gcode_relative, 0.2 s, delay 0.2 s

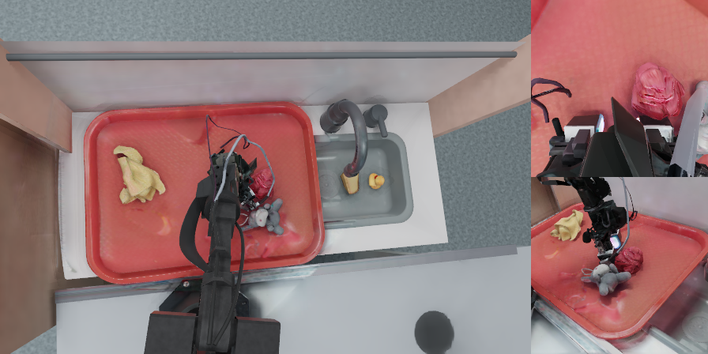R 245 -51 82, 10 -15 -98, -79 -61 1, 33. Camera 153 2 760, 14 -16 -98, -1 -99 16

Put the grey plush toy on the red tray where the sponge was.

G91 G1 X0.1 Y-0.4 Z-0.5 A0.0 B0.0 C0.0 S33.3
